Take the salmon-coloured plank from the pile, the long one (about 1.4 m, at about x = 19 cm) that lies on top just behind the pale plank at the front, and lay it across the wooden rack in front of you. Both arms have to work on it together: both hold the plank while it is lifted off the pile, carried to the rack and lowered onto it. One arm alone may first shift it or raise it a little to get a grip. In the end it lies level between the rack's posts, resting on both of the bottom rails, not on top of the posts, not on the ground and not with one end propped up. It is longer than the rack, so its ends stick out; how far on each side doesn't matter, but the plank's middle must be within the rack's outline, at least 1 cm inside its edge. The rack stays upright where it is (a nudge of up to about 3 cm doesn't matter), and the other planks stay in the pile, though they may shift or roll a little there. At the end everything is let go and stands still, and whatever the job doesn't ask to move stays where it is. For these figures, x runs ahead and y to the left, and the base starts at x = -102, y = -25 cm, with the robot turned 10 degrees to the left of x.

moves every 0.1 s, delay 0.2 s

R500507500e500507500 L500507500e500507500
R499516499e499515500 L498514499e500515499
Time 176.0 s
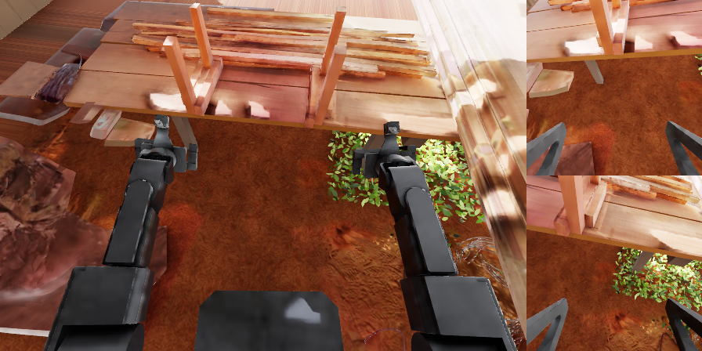C560 R578631347510556582599484499100e582605230 L440629351493555584599516498099e432605234

R500523498e499522500 L498521498e500522499
R499529501e499528500 L498526500e500528499
R499537500e499534500 L498535499e500534499
R499541499e500538500 L498538499e500538499
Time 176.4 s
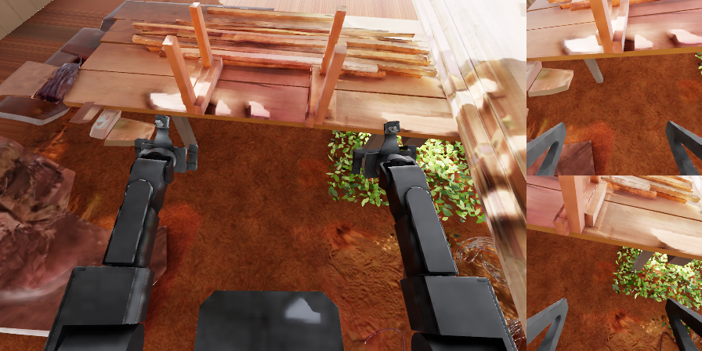C560 R578631347510556582599484499100e582605230 L440630351493555583599516498099e432605234

R500544498e500542499 L498540498e500542499
R499538498e500539499 L499535498e499540499
R499532498e501537499 L501529498e499537499
R498527499e501535499 L501525499e499535499
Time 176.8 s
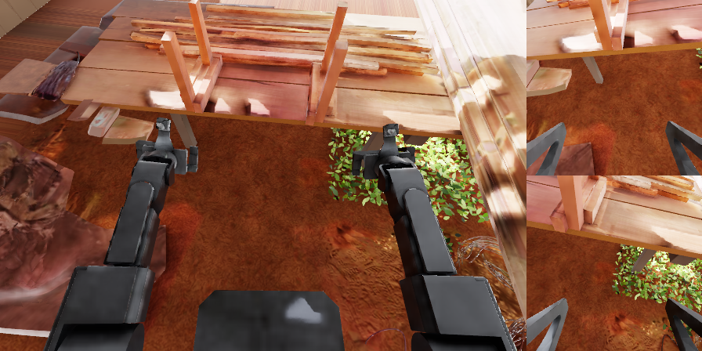C560 R579633347510555583599484499100e582605230 L439632351493554584599516497099e432605234

R498525499e501533500 L500522499e499533499
R498524499e501531499 L500521499e499531499
R498522500e501529500 L500519500e499529499
R498522500e500527500 L499519500e500527499
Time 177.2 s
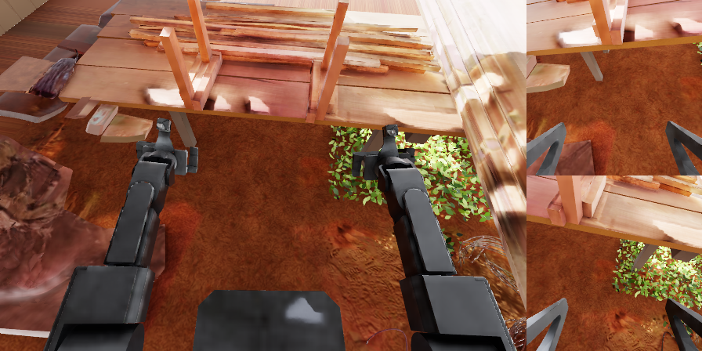C560 R579634347510556582599484499100e582605230 L439632351493555583599516497099e432605234

R499522500e500526500 L499520500e500526499
R499521500e500524499 L499520499e500524499
R499520500e500522500 L499519499e500522499
R499520499e500520499 L498517499e500520499
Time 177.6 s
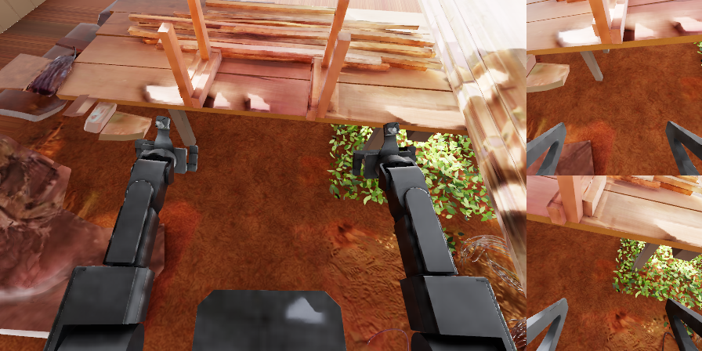C560 R579632347510556582599484499100e582605230 L440631351493555583599516497099e432605234

R499518500e500518499 L498515500e500518499
R499516500e500516500 L498513500e500516499
R499514500e500514500 L499512499e500514499
R499512499e500512499 L499510499e500512499
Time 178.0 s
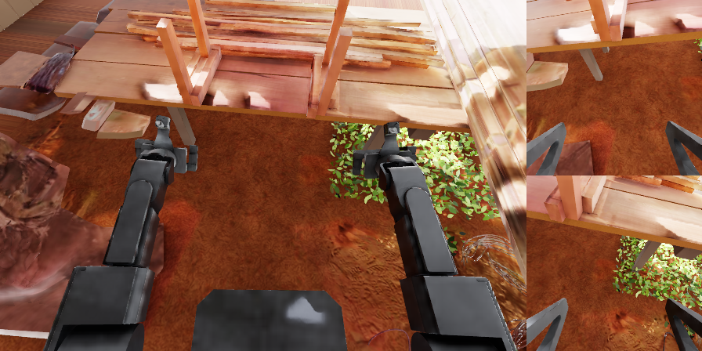C560 R579632347510556582599484498100e582605230 L440630351493555583599516497099e432605234

R499510499e500510499 L499508499e500510499
R500507500e500507500 L498504500e500507499
R500504500e500504500 L498502499e500504499
R500503500e500503500 Le500503499
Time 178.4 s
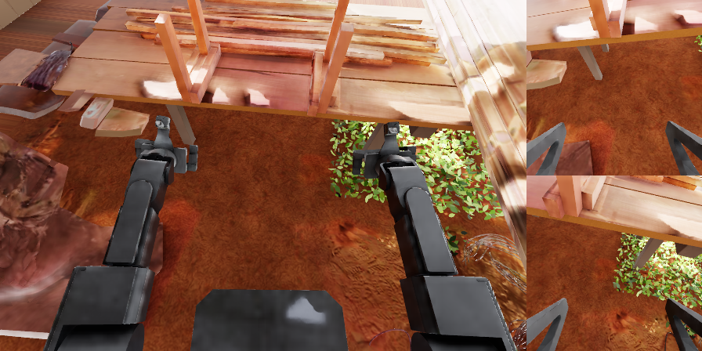C560 R579632347510556582599484498100e582605230 L440630351493555583599516497099e432604234

R499503499e500503500 Le500503499
R499503499e500503499 Le500503499
R500503499
R500502500
R499502500
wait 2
R497496499498497498460 L498496499498503502460
R495491499496494497460 L495491498496506503460
R493480499494490493467 L487480498494509506461
R492471500492488491487 L482474497492512509482
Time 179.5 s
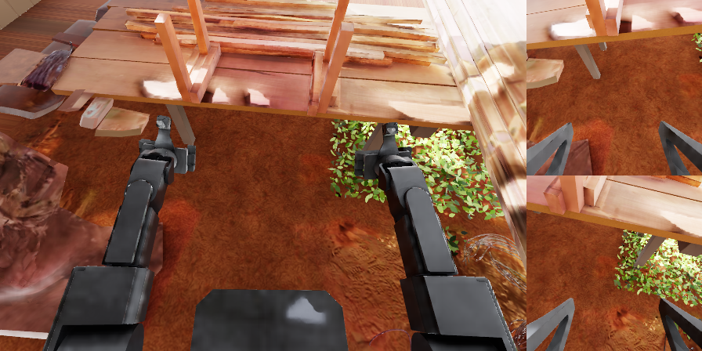C560 R578633346509559580599484501076e583605230 L440630350496557582599516494075e430604234

R489463504493486491500 L481467501494513510500
R487462505494486491500 L483464503495514510500
R489465503494486491500 L485466502494514509500
R488467501493485491500 L483468500493514510500
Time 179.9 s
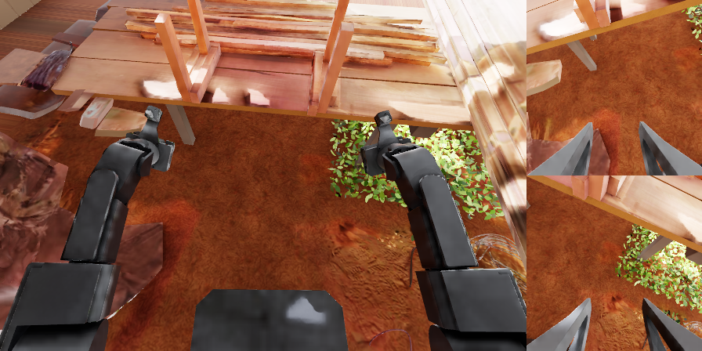C560 R573625344502571571595476522052e590602234 L435623347503568573594523475046e418599235

R490467502493486490500 L483468501493513510500
R489467503493486491500 L483469501493513510500
R488468502493486491500 L484470501493513509500
R490469502493487491500 L482471500492513509500
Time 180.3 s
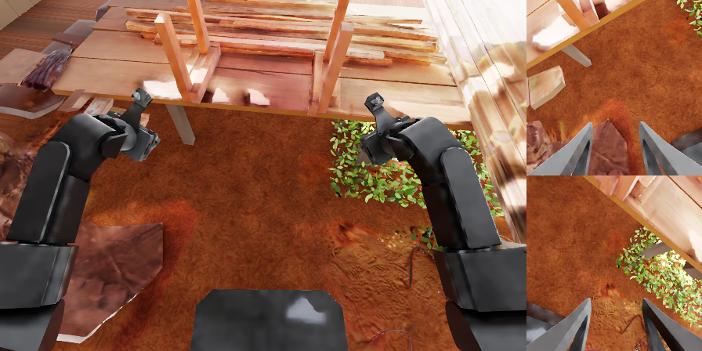C560 R568615343497581559585471545052e597597244 L430613345509578562584528453046e405590241

R490469502493487491500 L481472500492513510500
R490470502492486491500e532462539 L479473500492512510500
R490470501492486491500e557430549 L480475499491512509500
R500472501492486485500 L480476500491512510500e470451520
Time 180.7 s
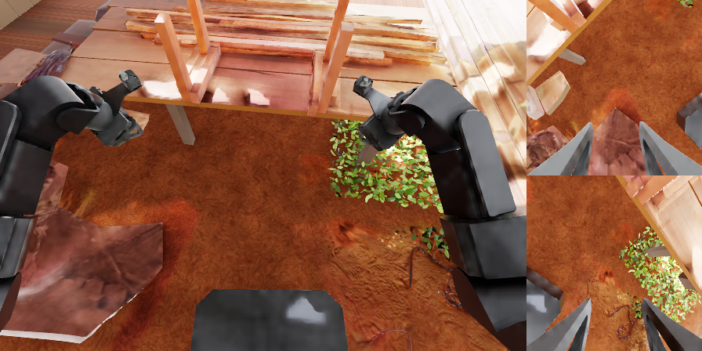C560 R562604342494589546571472565052e602588257 L426601343513586549568529433046e394578249

R499473499492486485500 L479475500491512510500e470446520
R490475499492485488500 L475475498490512512500
R492476498492485488500 L479476499491511510500
R495475500491487489500e499425535 L481477499491512509500e486452518
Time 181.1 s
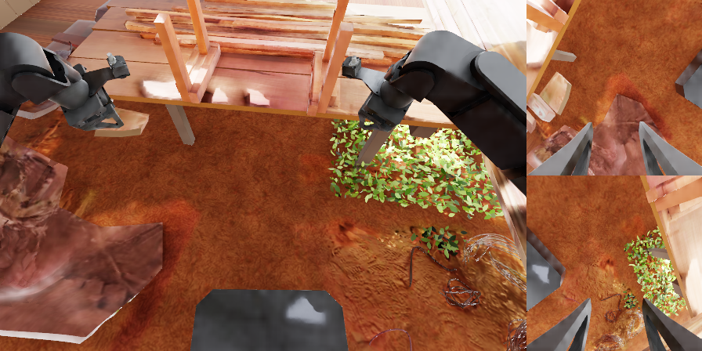C560 R558592341497595531552475581052e619558275 L421591341511593534549525416046e384560257

R497475502491488488500e492427532 L479477498490512510500e483438517
R498475504492488488500 L472474498491511512500
R495477503492488489500 L475475498491511511500
R490477502491487490500e472439523 L478478497490511510500e498437516
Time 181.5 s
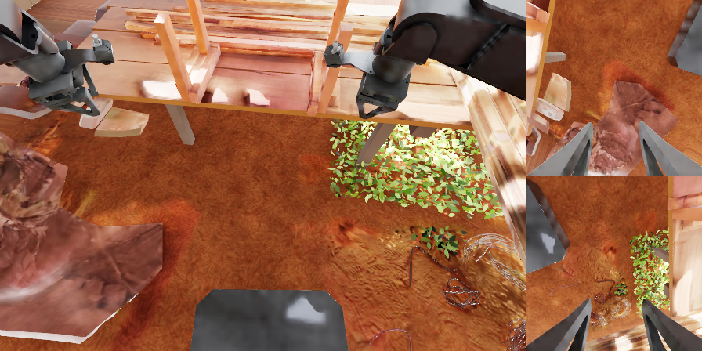C560 R553580338505599515528484595052e617526290 L415580339505598518525516405046e380538265

R490474503492487489500e467437521 L475476497490510512500
R493473506493488488500 L473474497491510512500
R494481504494491491500 L479482497493508509500
R496487505496494493500e474467507 L484487499494505507500
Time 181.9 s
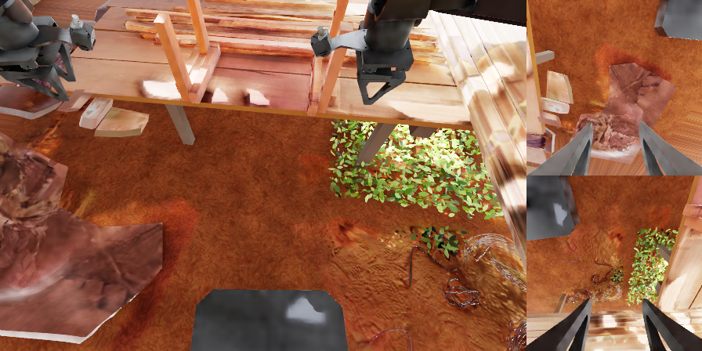C560 R548570337516599502507497600052e607505298 L409570337495600504504504400046e380517271

R500493504498497496500e485480503 L492494500497502504500
R502495507501500497500 L497497504
R501500503 L500500503
R500501502 L500500503
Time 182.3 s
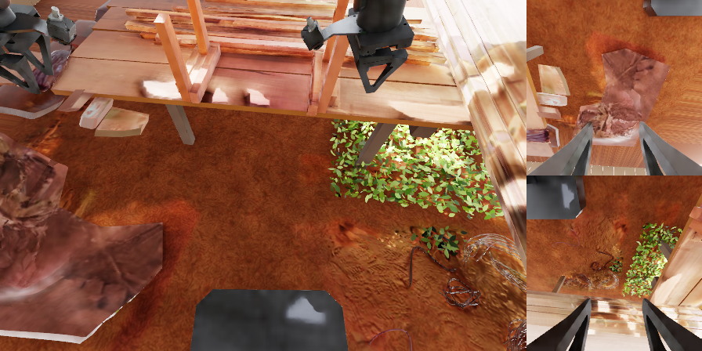C560 R547567337522598499501501600052e600495300 L405567336490599499500499400046e382507273

L500500503
L500500503
L500500502
hold
hold
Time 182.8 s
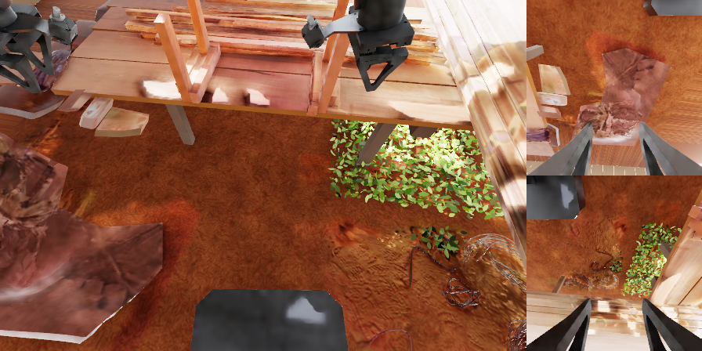C560 R547567338522598499501501600052e600495300 L405567336490599499500499400046e382507274

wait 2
B505502500
B510503499
B514505499
B518506498
B519507498
B519507498
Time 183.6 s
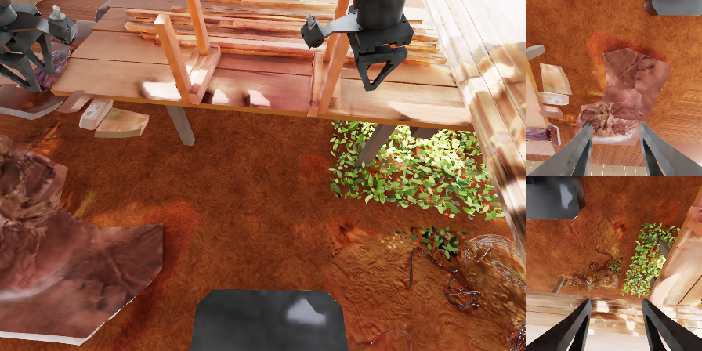C560 R547567338522598499501501600052e599495300 L405567336489599499500499400046e382507274

B519507498
B519507498
B519507498
B519507498
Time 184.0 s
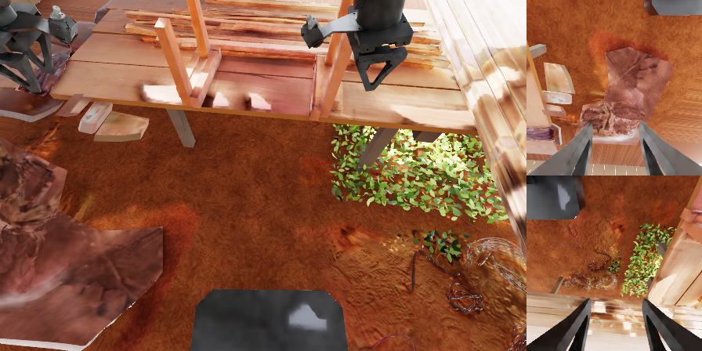C560 R547567338522598499501501600052e599495300 L405567336489599499500499400046e382507274

B519507498
B519507498
B519507498
B519507498
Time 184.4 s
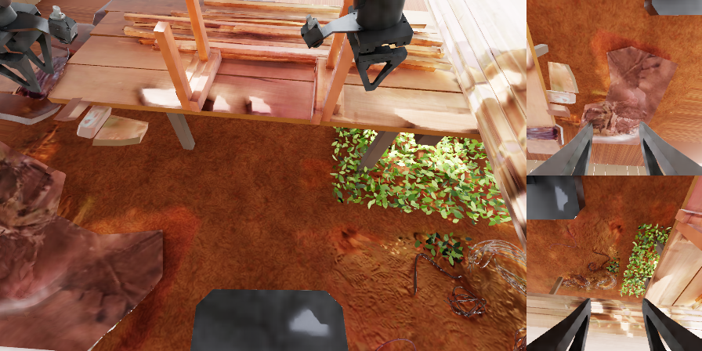C560 R547567338522598499501501600052e599495300 L405567336489599499500499400046e382507274

B519507498
B519507498
B519507498
B519507498
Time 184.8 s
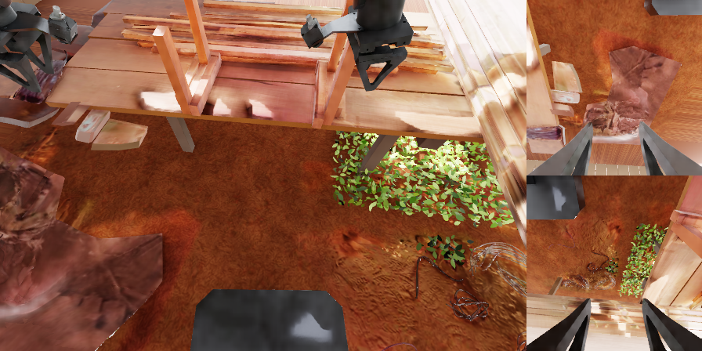C560 R547567338522598499501501600052e599495300 L405567336489599499500499400046e382507274

B519507498
B519507498
B519507498
B519507498
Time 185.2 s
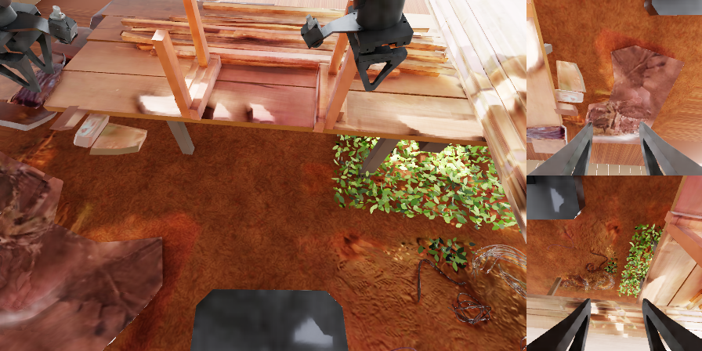C560 R547567338522598499501501600052e599495300 L405567336489599499500499400046e382507274

B519507498
B519507498
B519507498
B519507498
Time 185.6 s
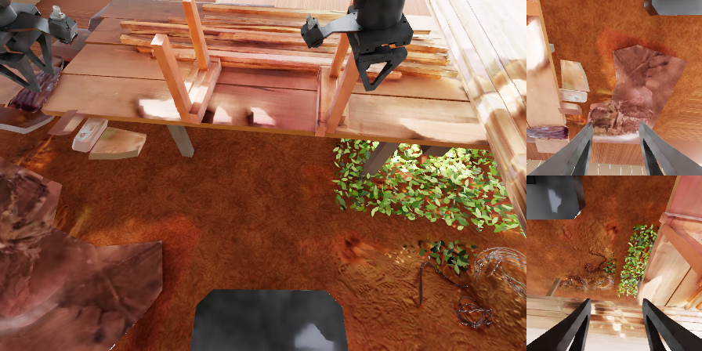C560 R547567338522598499501501600052e599495300 L405567336489599499500499400046e382507274

B519507497
B519507497
B519507498
B519507498
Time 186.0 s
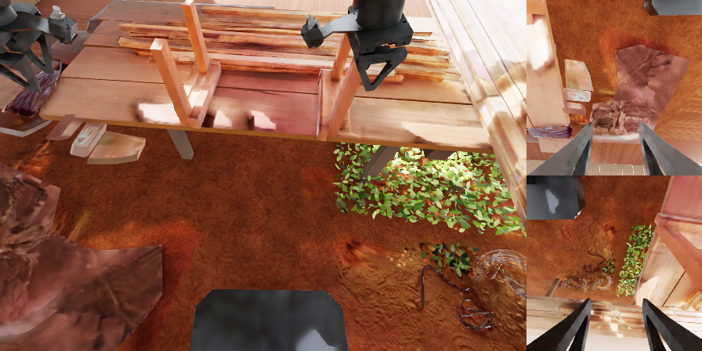C560 R547567338522598499501501600052e599495300 L405567336489599499500499400046e382507274

B519507498
B519507498
B519507498
B519507498
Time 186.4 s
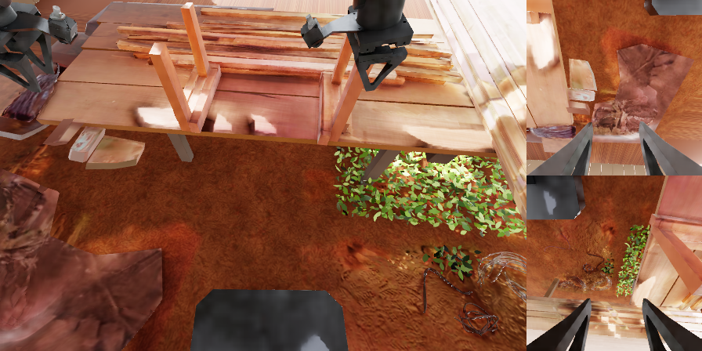C560 R547567338522598499501501600052e599495300 L405567336489599499500499400046e382507274

B519507498
B519507498
B519507498
B519507498
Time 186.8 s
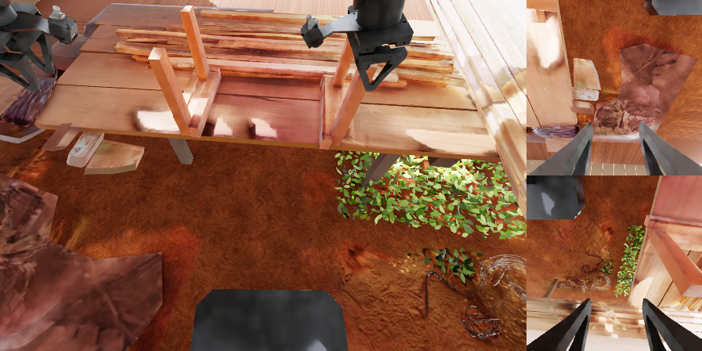C560 R547567338522598499501501600052e599495300 L405567336489599499500499400046e382507274

B519507498
B519507498
B519507498
B519507498
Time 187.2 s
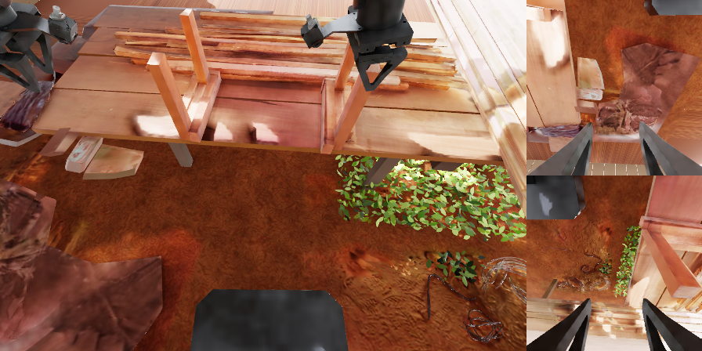C560 R547567338522598499501501600052e599495300 L405567336489599499500499400046e382507274

B519507498
B519507498
B519507498
B519507498
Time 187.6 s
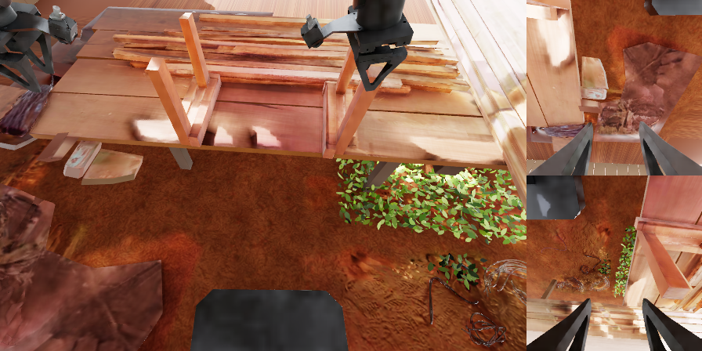C560 R547567338522598499501501600052e599495300 L405567336489599499500499400046e382507274

B519507497
B519508497
B519508498
B519507498
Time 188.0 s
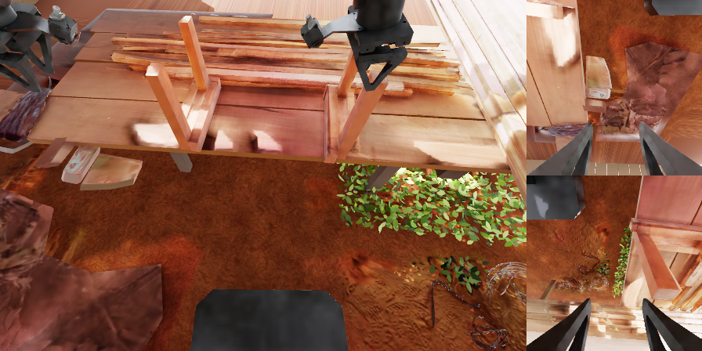C560 R547567338522598499501501600052e599495300 L405567336489599499500499400046e382507274

B519507498
B519507498
B519507498
B519507498
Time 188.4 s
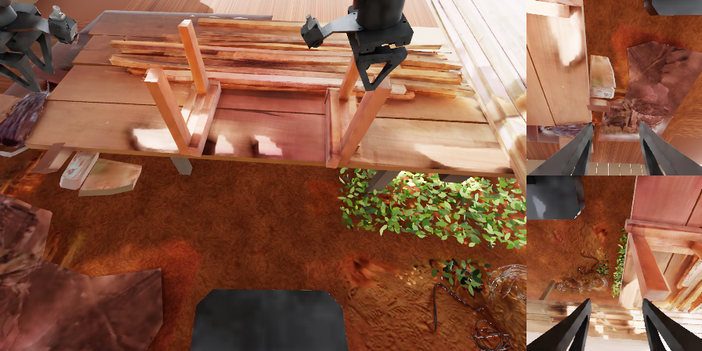C560 R547567338522598499501501600052e599495300 L405567336489599499500499400046e382507274

B519507498
B519507498
B519507498
B519507498
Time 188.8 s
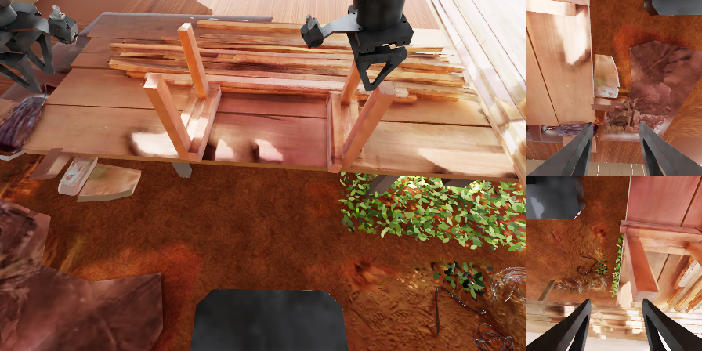C560 R547567338522598499501501600052e599495300 L405567336489599499500499400046e382507274

B519507498
B519507498
B519507497
B519507497
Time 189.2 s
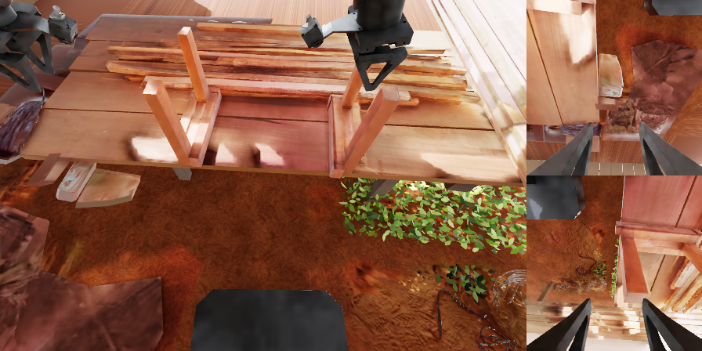C560 R547567338522598499501501600052e599495300 L405567336489599499500499400046e382507274

B519507498
B519507498
B519507498
B519507498
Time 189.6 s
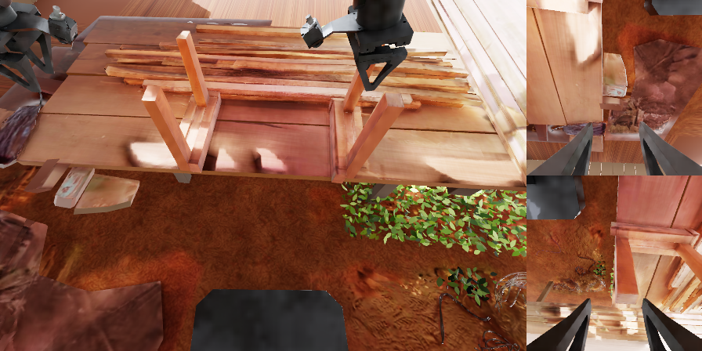C560 R547567338522598499501501600052e599495300 L405567336489599499500499400046e382507274

B519507498
B519507498
B519507498
B519507498
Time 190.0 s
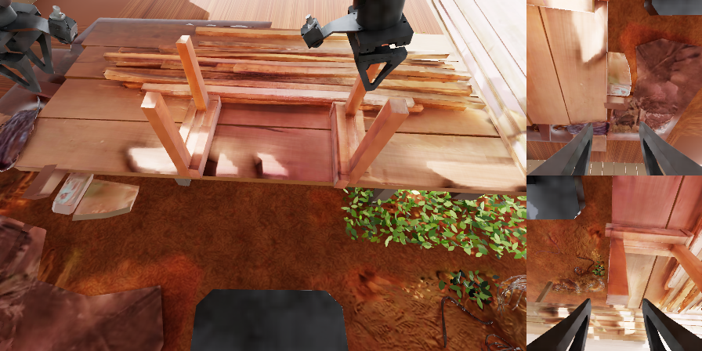C560 R547567338522598499501501600052e599495300 L405567336489599499500499400046e382507274

B519507498
B519507498
B519507498
B519508498
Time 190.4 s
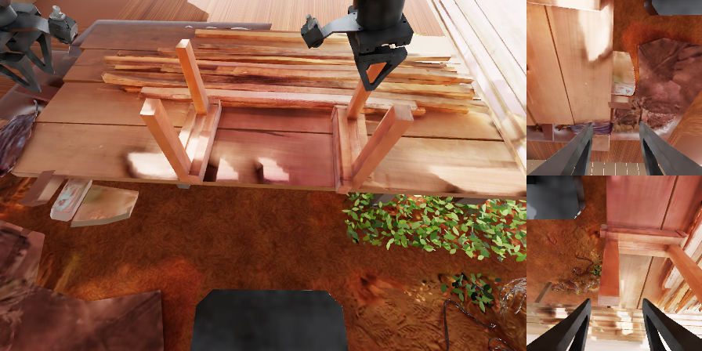C560 R547567338522598499501501600052e599495300 L405567336489599499500499400046e382507274

B519508498
B519507498
B519507498
B519507498
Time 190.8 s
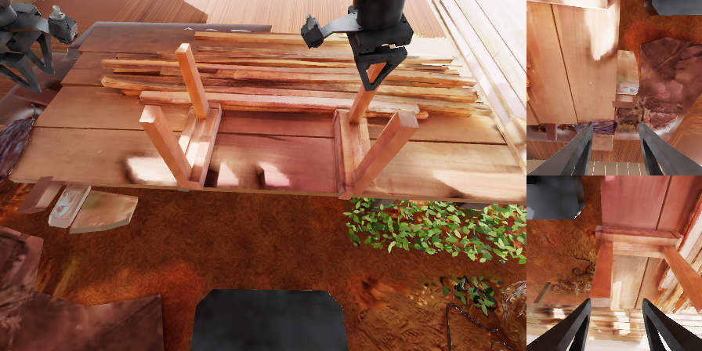C560 R547567338522598499501501600052e599495300 L405567336489599499500499400046e382507274

B519507498
B519507497
B519507497
B519507498
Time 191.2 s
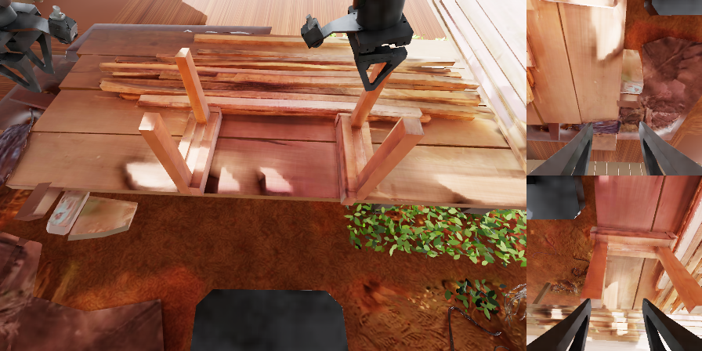C560 R547567338522598499501501600052e599495300 L405567336489599499500499400046e382507274

B519507498
B519507498
B519507498
B519507498
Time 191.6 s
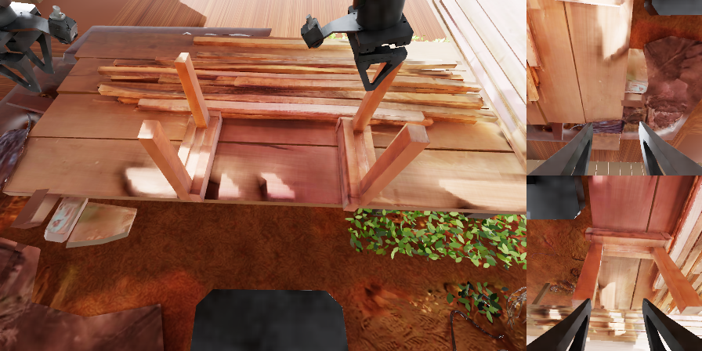C560 R547567338522598499501501600052e599495300 L405567336489599499500499400046e382507274

B519507498
B519507498
B519507498
B519507498
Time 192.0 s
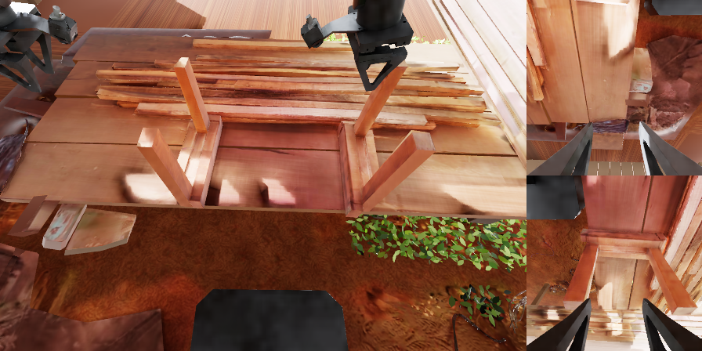C560 R547567338522598499501501600052e599495300 L405567336489599499500499400046e382507274

B519507498
B519507498
B519507498
B519507498
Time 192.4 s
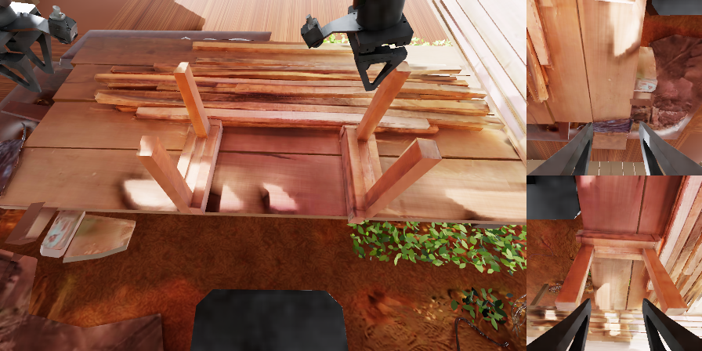C560 R547567338522598499501501600052e599495300 L405567336489599499500499400046e382507274

B519507497
B519507498
B519507498
B519508498
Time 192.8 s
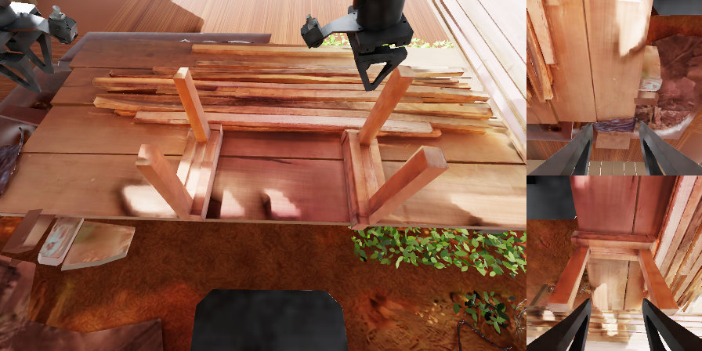C560 R547567338522598499501501600052e599495300 L405567336489599499500499400046e382507274

B519508498
B519508498
B519507498
B519507498
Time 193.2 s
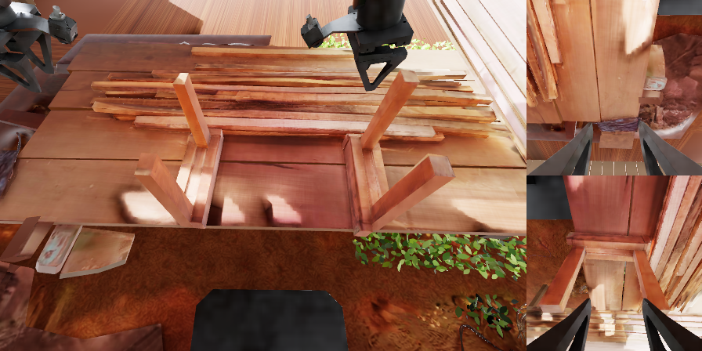C560 R547567338522598499501501600052e599495300 L405567336489599499500499400046e382507274

B519507498
B519507497
B519507498
B519507498
